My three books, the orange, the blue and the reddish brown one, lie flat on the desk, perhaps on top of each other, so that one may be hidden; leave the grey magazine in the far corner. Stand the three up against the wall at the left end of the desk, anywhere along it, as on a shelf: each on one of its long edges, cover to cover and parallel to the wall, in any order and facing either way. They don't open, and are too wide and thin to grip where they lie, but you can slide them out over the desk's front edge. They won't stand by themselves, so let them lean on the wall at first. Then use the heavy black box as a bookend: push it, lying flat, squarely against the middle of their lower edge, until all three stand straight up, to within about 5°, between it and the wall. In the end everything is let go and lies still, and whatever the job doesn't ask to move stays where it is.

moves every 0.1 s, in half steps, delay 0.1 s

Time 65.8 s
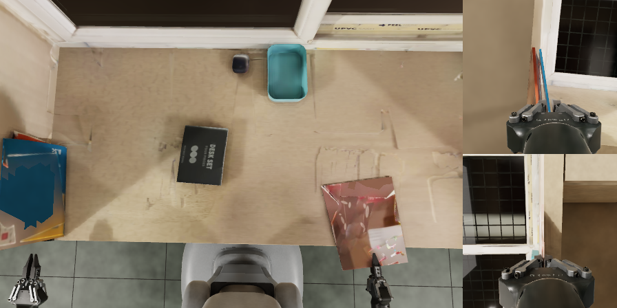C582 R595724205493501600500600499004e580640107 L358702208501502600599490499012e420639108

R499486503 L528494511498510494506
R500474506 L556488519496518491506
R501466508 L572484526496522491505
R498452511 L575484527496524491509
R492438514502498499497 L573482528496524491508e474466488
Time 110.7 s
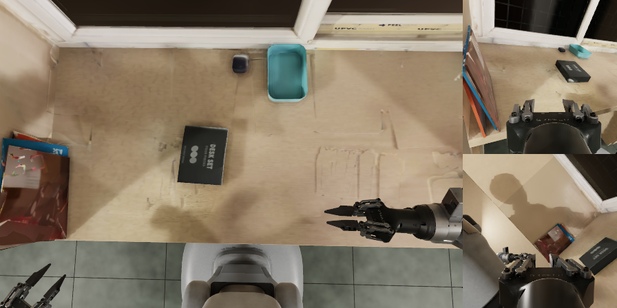C582 R543658237400500505504567574025e639607163 L387686202550546573587474457057e401592102

L573492513490534495514
L550492513494524496509
L548498514494522500512
L560502516492526501510e475512518
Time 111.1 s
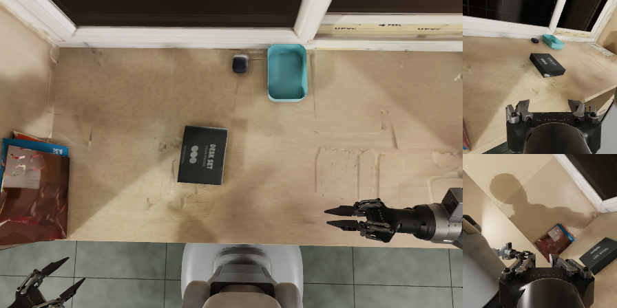C582 R543658237400500505504567574025e639607163 L399685204565549558575468443075e395593105

L557498521494526500507e479520517
L555500526497524503510
L559504531498526505508
L564504533498526505506
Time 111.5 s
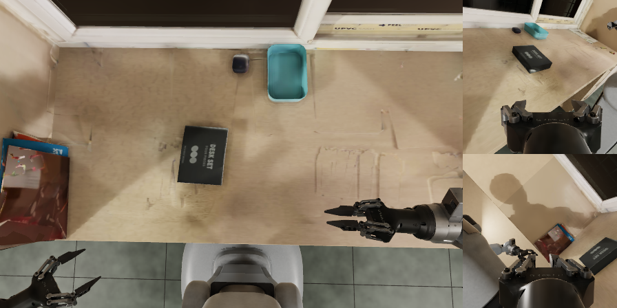C582 R543658237400500505504567574025e639607163 L411686209574553541563467430090e388595111

L562508534498524507507
L563510536499524509506e465526537
L566510539499526509500e459532545
L542504527500516504500
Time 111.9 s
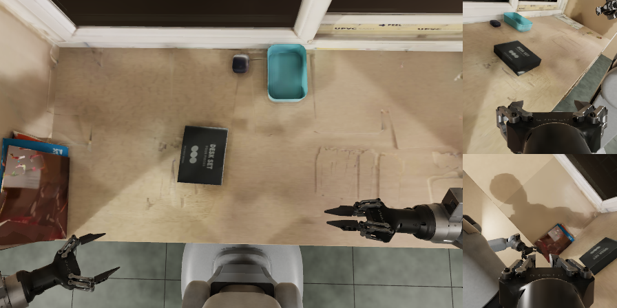C582 R543658237400500505504567574025e639607163 L423689216576559527553469421096e380598119

L540506527502514506500
L546516536502516510500
L560512546502524512500
L541508529501516508500
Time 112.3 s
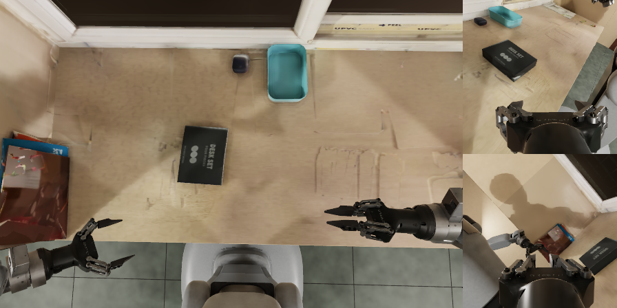C582 R543658237400500505504567574025e639607163 L431691223575563520546472416097e373601128

L539510530503514507505
L545518539502516512505
L554516548505522513500
L537512529504514509500
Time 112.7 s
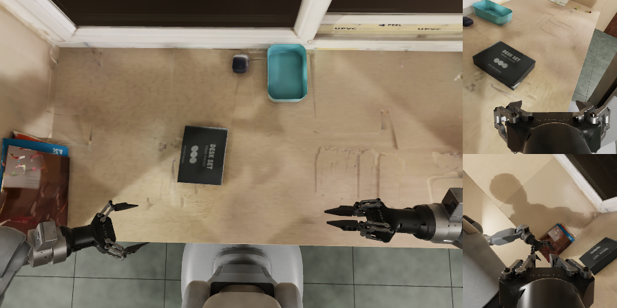C582 R543658237400500505504567574025e639607163 L439693231572568513538477410101e365602143

L535512530504512509500
L543518539504516511500
L553516548505520513500
L532514528502512510500
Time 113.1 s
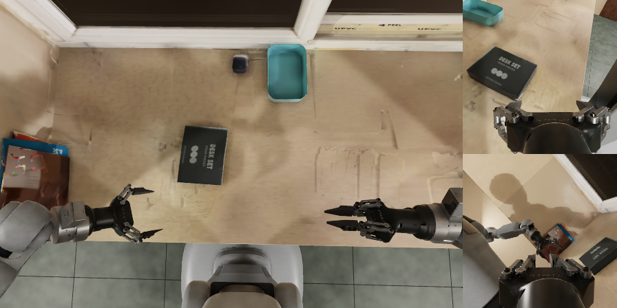C582 R543658237400500505504567574025e639607163 L448696239568573508529483406101e359599163

L529516532502512512500
L537522542505516513500
L543522552506520517500
L527518531502512512500
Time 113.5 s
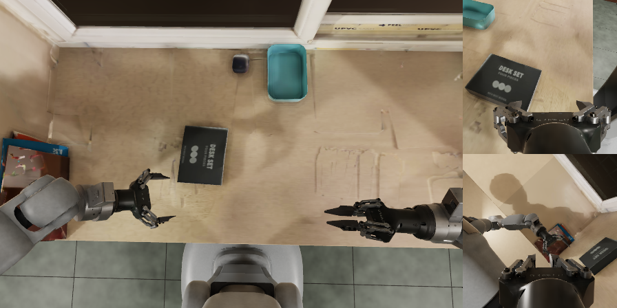C582 R543658237400500505504567574025e639607163 L456699247562579503520488403101e358590190

L527518531504512511500
L535522542505514513500
L544520554506518515500
L527516537504510509500
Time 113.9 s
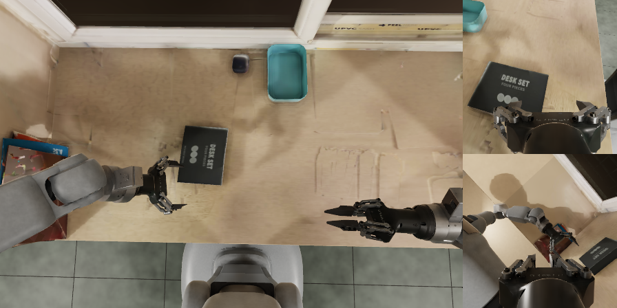C582 R543658237400500505504567574025e639607163 L464703255555584499511492401101e366582214

L528516539506510511500
L535522547505514513500
L547518555508518514500
L526516541504510511500
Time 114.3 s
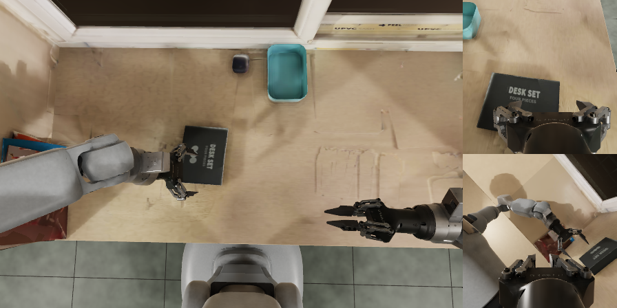C582 R543658237400500505504567574025e639607163 L472706263547588497501496400101e376580231

L523512532503508507500
L520512531503508507500
L522510530503508507500
L516508526503506507500e538492533
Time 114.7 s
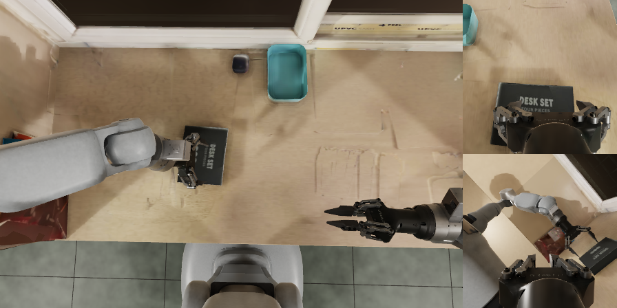C582 R543658237400500505504567574025e639607163 L477709270542591496494498400101e385580241

L512508521502504506500
L506506517504504505500
L504506516
L507504512501502502500
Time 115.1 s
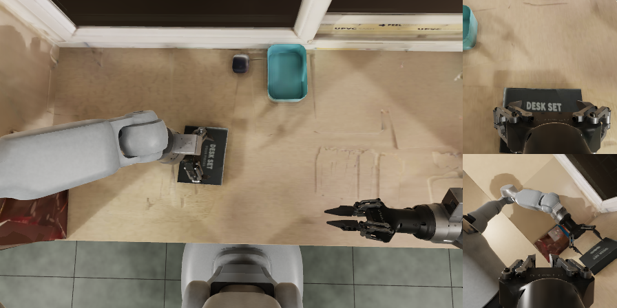C582 R543658237400500505504567574025e639607163 L480710273538592496491500400101e391579246

L507504512501502502500
L507504512501504504500
L506504511
L504502509
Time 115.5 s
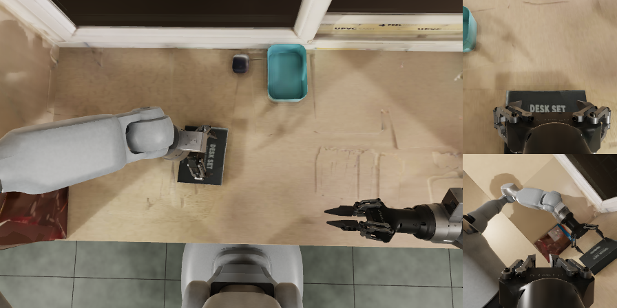C582 R543658237400500505504567574025e639607163 L482711275537593496488500401101e394579248

L498502505
Le506492504
Le506492504
hold
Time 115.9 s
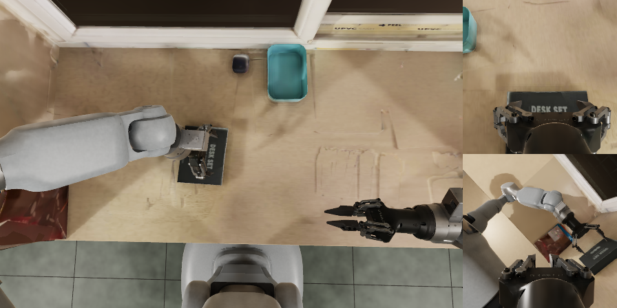C582 R543658237400500505504567574025e639607163 L482711275537593496488500401101e396579249

hold
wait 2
L528504496
L559506493
L567506490
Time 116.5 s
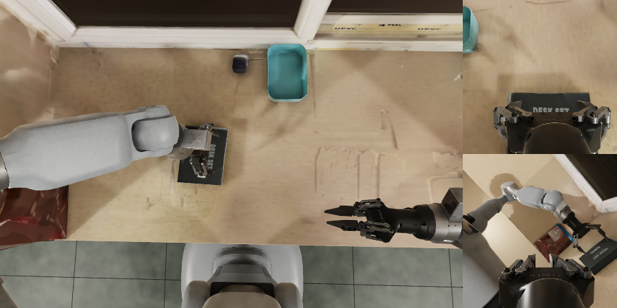C582 R543658237400500505504567574025e639607163 L485712276536593496489500401101e398579251

L549528494
L535550497
L513558495e538526522
L496554501e529518515
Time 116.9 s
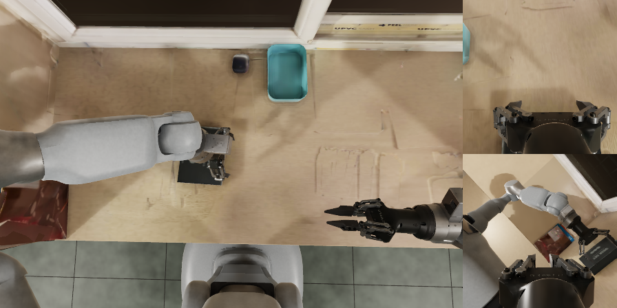C582 R543658237400500505504567574025e639607163 L494718274536593496488500401101e405584255

L469534509501494504500
L457514512500488504500
L445500519500476504500
L428502523499466509500
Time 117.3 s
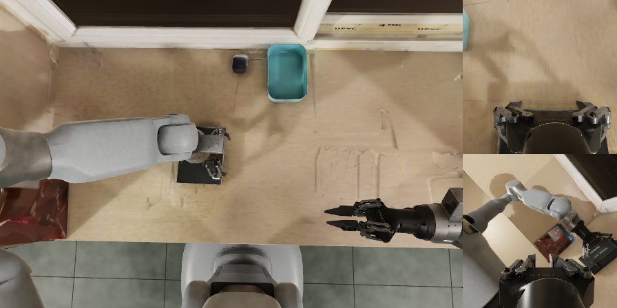C582 R543658237400500505504567574025e639607163 L489723276536593499494501400101e406586256

L447504512498476507500e484482491
L449504507498478507500e488480492
L437504509499472509500
L444506504498478507500
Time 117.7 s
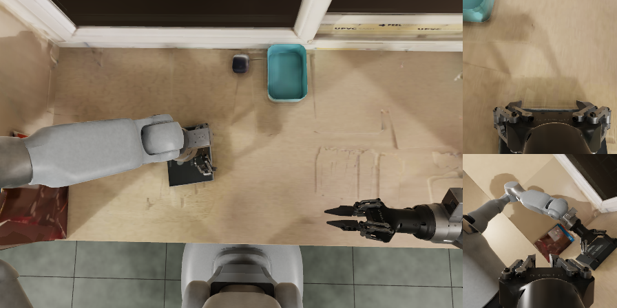C582 R543658237400500505504567574025e639607163 L478723281531595505515501401101e400583253

L445506497498476505500
L435502497497468508500e479480484
L445504495496478506500e495474493
L448504492497480508500
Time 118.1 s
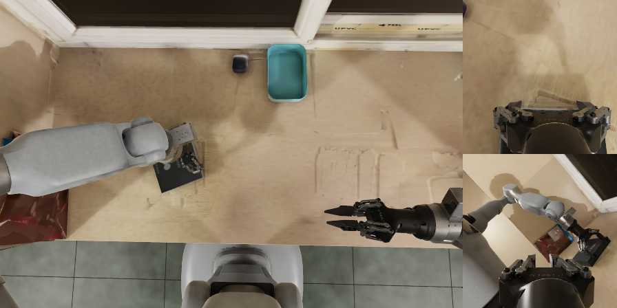C582 R543658237400500505504567574025e639607163 L467724282526596510534501406101e394582249

L436502490495470508500
L446504488497478508500
L451504478496486506500e497478493
L443502468494486507500e497468493
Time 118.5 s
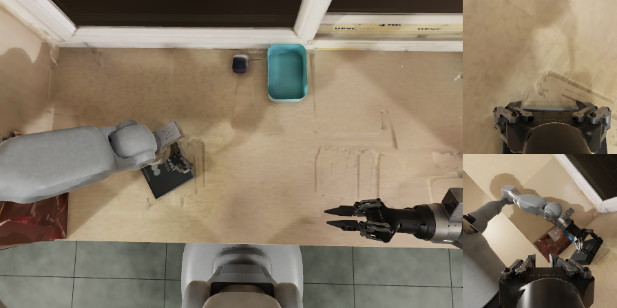C582 R543658237400500505504567574025e639607163 L457724281520597512548501412101e391579246

L449504472495490508500
L450506465494496507500
L446502459494500507500
L452504463496500506500e502472495
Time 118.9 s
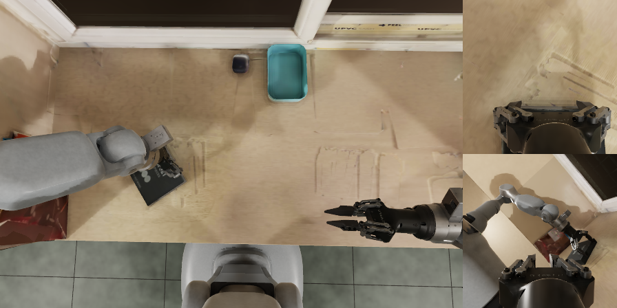C582 R543658237400500505504567574025e639607163 L447723277515598510553501415102e390575244

L454504462494500507500e511470500
L444502459495502508500
L452504465496500506500
L453504460494502507500
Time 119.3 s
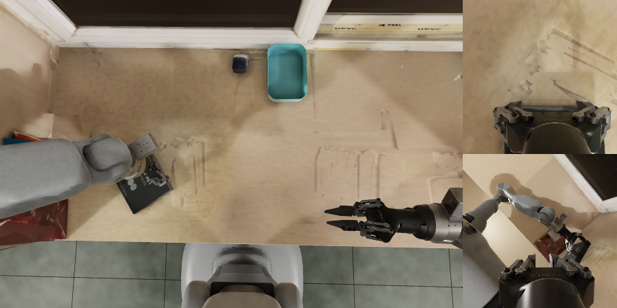C582 R543658237400500505504567574025e639607163 L436724269511599508553501415102e389570242

L447500456494506507500e502474493
L454502462496502506500e510474498
L458502456495516508500
L455502449495530508500
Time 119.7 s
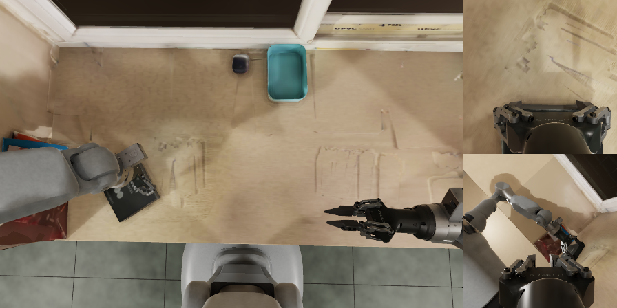C582 R543658237400500505504567574025e639607163 L428724264507600505549501413102e389567240

L464502460496522506500
L461502459495522508500
L451500456494530513500
L461500465495520508500
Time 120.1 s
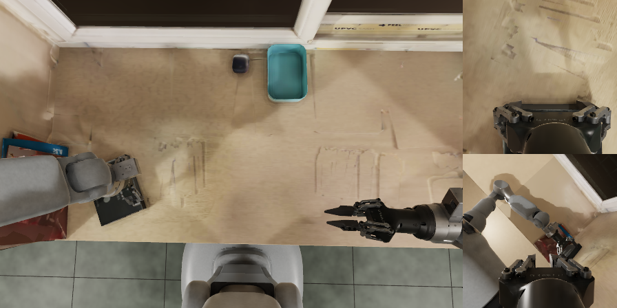C582 R543658237400500505504567574025e639607163 L420724257502600502531501405102e391563241

L460500468497520508500
L445500467497530514500
L457500471496520512500
L457500476497520510500
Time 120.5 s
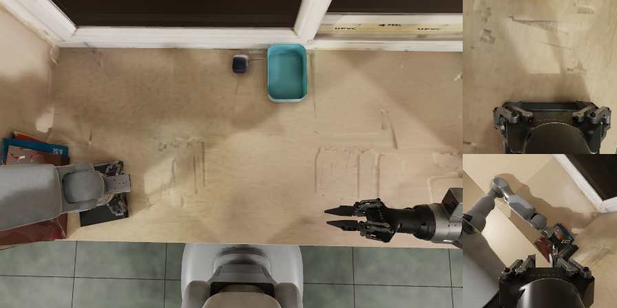C582 R543658237400500505504567574025e639607163 L411724251495600500514501401102e394561242

L441500475499530513500
L436500479499520513500
L453498488498508507500
L456500495
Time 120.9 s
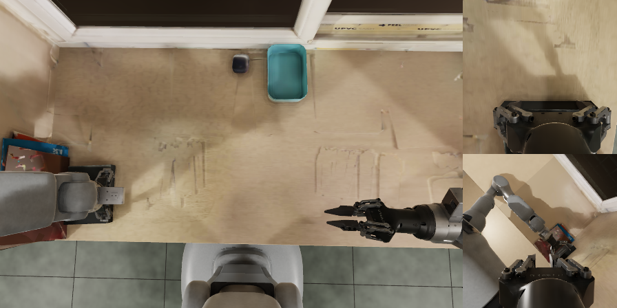C582 R543658237400500505504567574025e639607163 L401724247488599501499500400102e396559243

L455500500e482498486
L453500501500498504500e482500486
L453498501
L467498502
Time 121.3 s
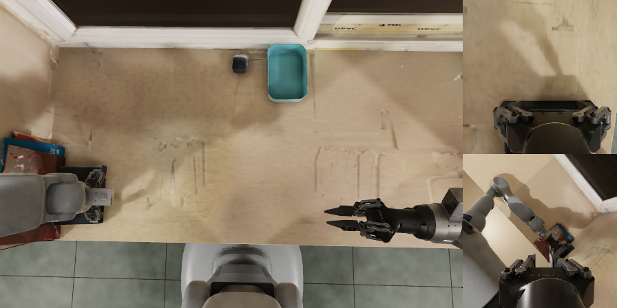C582 R543658237400500505504567574025e639607163 L394724247487599500498500400102e394559241

L471500502
L470500501
L468498501
L473498502
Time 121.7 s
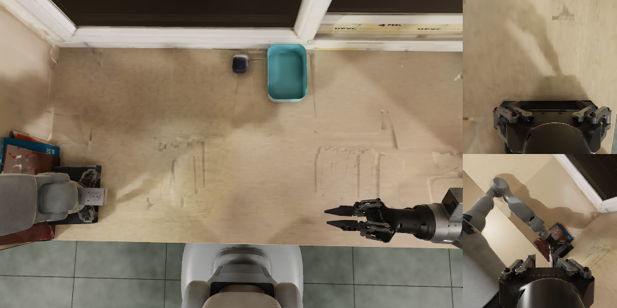C582 R543658237400500505504567574025e639607163 L390724247487599500498500400102e393559240

L479498501
L477500502
L477500500
L477498500
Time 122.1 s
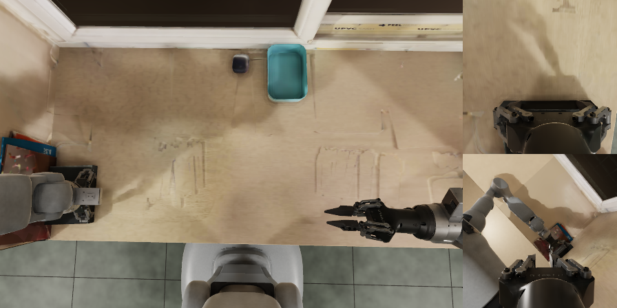C582 R543658237400500505504567574025e639607163 L387724247487599500498500400102e392559240

L477498500
L481498501
L487500501
L490500502
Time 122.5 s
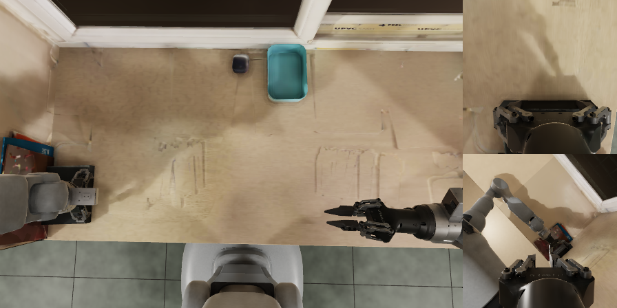C582 R543658237400500505504567574025e639607163 L385724247486599500499500400102e392558239

L492500501
L492500501
L492500501
L492500501
L494500500
L494500500
L494498500
L496498500
L496500500
L496500500
L496500500
L496500500
L496500501
L496500501
L496500500
L523486500
L545476500
L549480499
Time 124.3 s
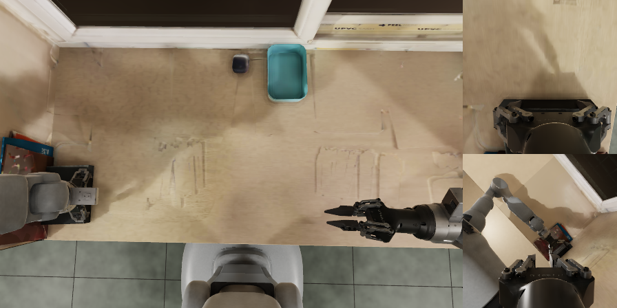C582 R543658237400500505504567574025e639607163 L385723248484599500499500400102e393557239

L552452495
L549416494
L540438498e504444464
L524482489e491486482
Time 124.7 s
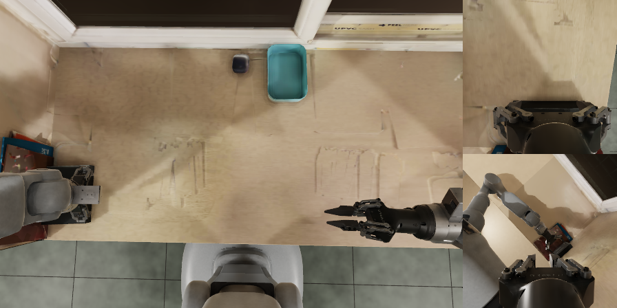C582 R543658237400500505504567574025e639607163 L392711249484599501499501400102e396548236

L519502488
L518500497
L516500498
L512500498
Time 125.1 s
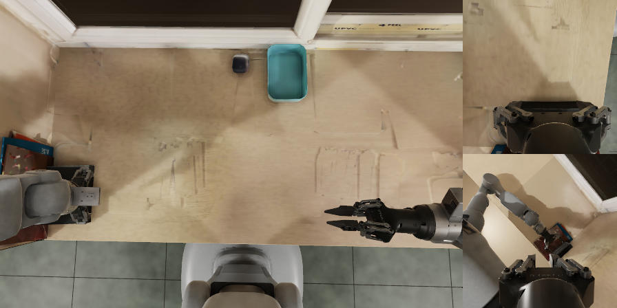C582 R543658237400500505504567574025e639607163 L393710247485599500499500400102e395546234

L507500497
L504500499
L502500499
hold
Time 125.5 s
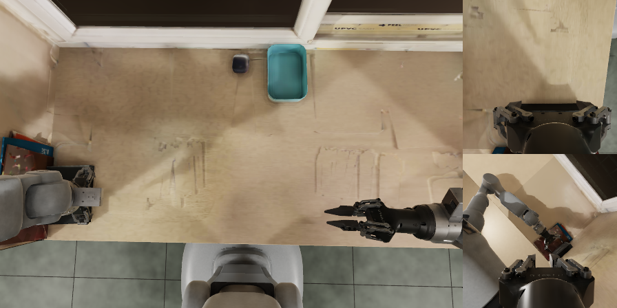C582 R543658237400500505504567574025e639607163 L394710247485599500499500400102e395546234

hold
hold
hold
hold
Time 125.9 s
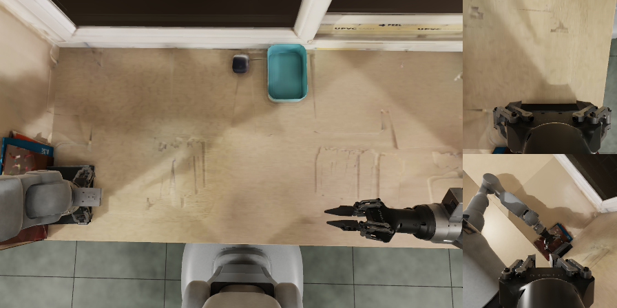C582 R543658237400500505504567574025e639607163 L394710247485599500499500400102e395546234

hold
hold
hold
hold
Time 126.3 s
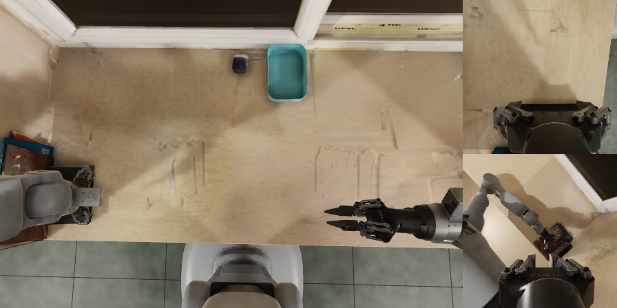C582 R543658237400500505504567574025e639607163 L394710247485599500499500400102e395546234

hold
hold
hold
hold
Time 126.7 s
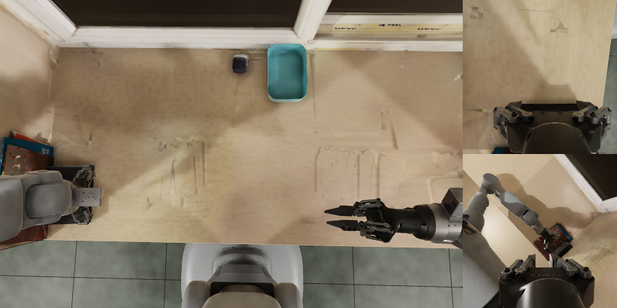C582 R543658237400500505504567574025e639607163 L394710247485599500499500400102e395546234

done
